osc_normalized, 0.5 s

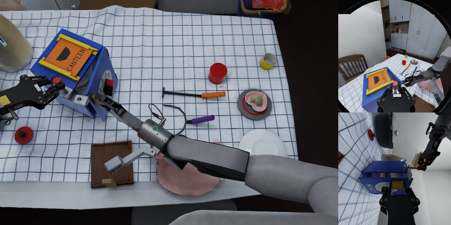R 430 252 160, 59 81 0, 0 0 100, 40. L 429 336 270, 57 -72 -38, -78 -62 0, 18. Camera 116 73 856, 37 -1 -93, -1 -100 0

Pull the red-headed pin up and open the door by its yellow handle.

[0.121, -0.450, 0.000, 0.000, 0.000, 0.000, -0.05, 0.003, 0.001, 0.004, 0.000, -0.005, 0.000, 0.57]
